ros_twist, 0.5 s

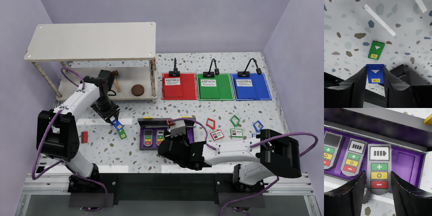R 178 -39 81, 83 21 -52, 26 -96 4, 40. L 261 234 89, 4 6 -100, 72 -70 -1, 29. Camera -176 -5 964, 49 2 -87, 0 -100 -2

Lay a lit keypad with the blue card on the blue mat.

right_twist: {linear: {x: -0.003, y: 0.074, z: 0.011}, angular: {x: -0.05, y: -0.03, z: 0.65}}
right_gripper: {position: 0.000}
left_twist: {linear: {x: 0.004, y: -0.043, z: 0.022}, angular: {x: 0.01, y: 0.01, z: 0.14}}
left_gripper: {position: 0.000}
